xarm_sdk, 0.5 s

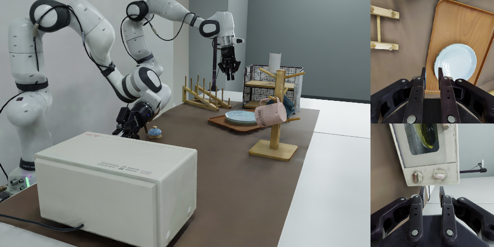R 359 -412 149, -1 -97 -25, -16 -24 96, 29. L 473 487 206, 16 -6 -99, 94 -30 17, 23. Camera 999 -1325 537, -38 87 -30, 92 40 0
right.set_servo_cartesian([359.3, -412.1, 149.4, 104.4, -8.7, -2.8])
right.set_gripper_position(280)
left.set_servo_cartesian([472.7, 486.5, 205.7, 170.1, 0.5, 71.9])
left.set_gripper_position(219)

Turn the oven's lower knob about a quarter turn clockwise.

finish()
